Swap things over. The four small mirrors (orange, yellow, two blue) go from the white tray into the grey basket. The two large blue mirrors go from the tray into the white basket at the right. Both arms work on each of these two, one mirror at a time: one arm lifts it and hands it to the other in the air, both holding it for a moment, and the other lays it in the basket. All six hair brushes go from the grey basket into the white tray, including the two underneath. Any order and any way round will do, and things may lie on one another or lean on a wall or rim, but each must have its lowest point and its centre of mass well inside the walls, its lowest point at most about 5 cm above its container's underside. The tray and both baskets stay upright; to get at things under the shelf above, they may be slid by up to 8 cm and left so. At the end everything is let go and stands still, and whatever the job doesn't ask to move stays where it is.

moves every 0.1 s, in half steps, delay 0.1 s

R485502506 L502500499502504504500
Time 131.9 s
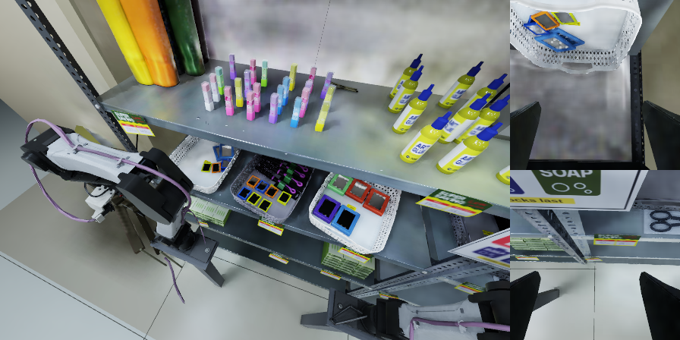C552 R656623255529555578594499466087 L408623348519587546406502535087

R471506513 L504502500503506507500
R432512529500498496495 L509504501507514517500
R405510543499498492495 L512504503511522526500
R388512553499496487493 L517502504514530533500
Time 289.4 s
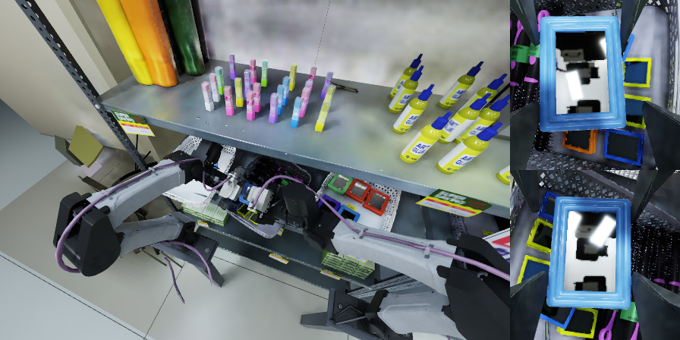C552 R503644333431541559537450578073 L491644336583552481456541420087

R520498515500514500490 L471464543508476494500
R537500525496526502490 L474480557505466496500
R532500519491526508490 L478488566503458497500
R537500521488530514490 L477498569497452497500
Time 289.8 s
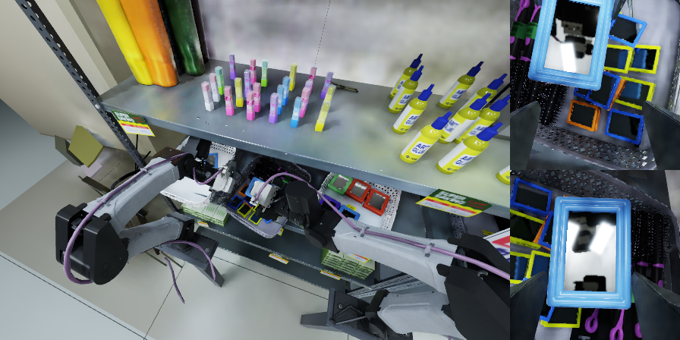C552 R510644338440541569546447571073 L486640341587549492468543416087

R541496524487534516490 L470512563488446498500
R542496521487536516490 L464516563485444500500
R540494522490538517490 L461516562483442501500
R540494522491538519490 L460514565483442501500
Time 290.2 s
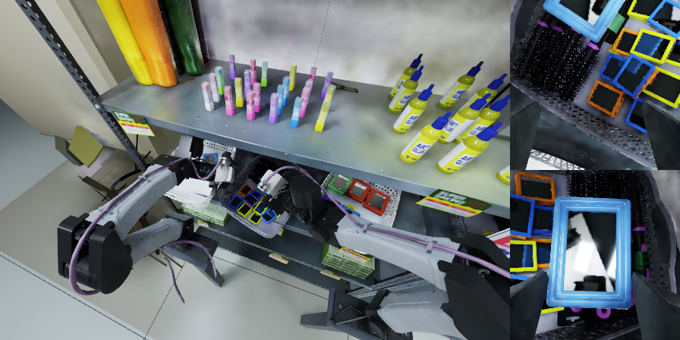C552 R520645344457542580564452560073 L483641351588545512490543410087

R541496524491538519490 L459514566484440498500
R543502523491538519490 L454514565484438498500
R542504521492538521490 L453512564483438496500
R540510518492538521490 L452510564485438496500
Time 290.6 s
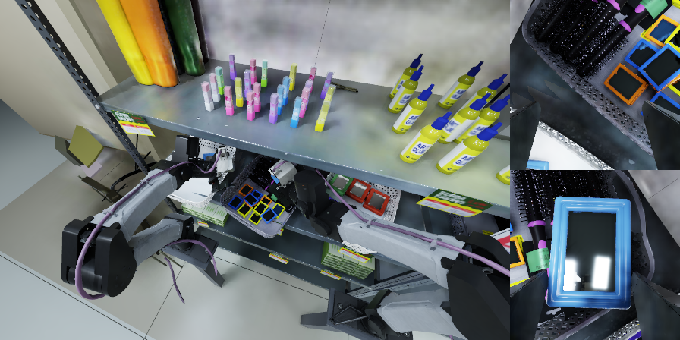C552 R531643350476541588580457542073 L479643360584544531514538408087

R539514516491538519490 L449508563487436495500
R538516512493538518490 L446508562487436495500
R539518509493538520490 L444506561487436495500
R544518505496538521490 L441504560486436493500
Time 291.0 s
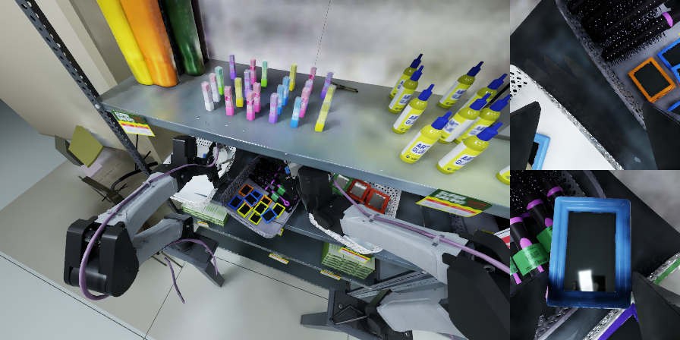C552 R542642353496541591590462521073 L475644367576543549538531413087

R545516503499540522490 L440506558488434492500
R546518495499538522490 L438506557490434491500
R546516491501538523490 L437506556488434492500
R550518485504538524490 L434506554488434492500
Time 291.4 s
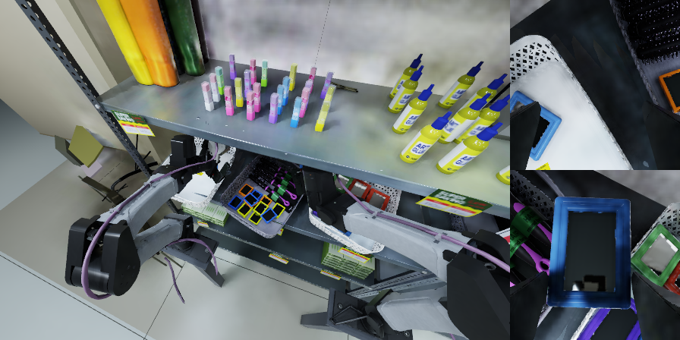C552 R553643354517541590595469497073 L469645374563542565561525424087

R552520480505538526490 L432502553490434491500
R557530467505538526490 L429502552492432491500
R562544458504536529490 L429502552493432490500
R558560453500534530490 L428506551492432491500
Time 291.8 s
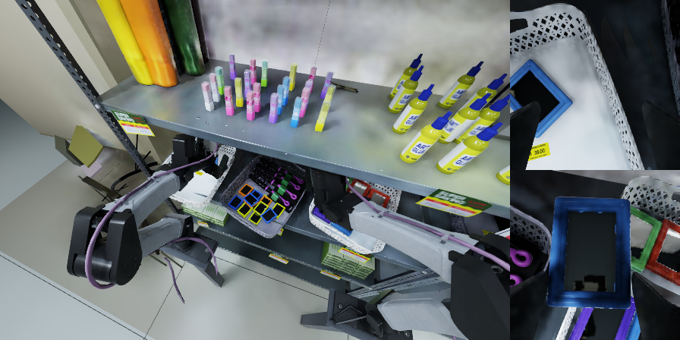C552 R565643352534538586594479472073 L463648380547546575579516441087

R552570454498532531490 L427514547492432491500
R538580457496528532490 L428516544492432492500
R532586458496524532490 L429518542494432492500
R520586470497516528490 L433528536492432492500
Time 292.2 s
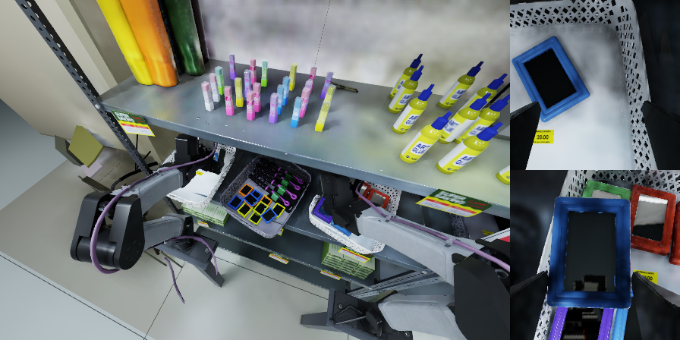C552 R577650347548542577587490452073 L456652385529550581592507462087

R509586481495508524490 L439536531492434492500
R498584494493500518490 L449546522492434492500
R492590497488494512490 L456552515493436494500
R484580494487490510490 L465540509497446497500
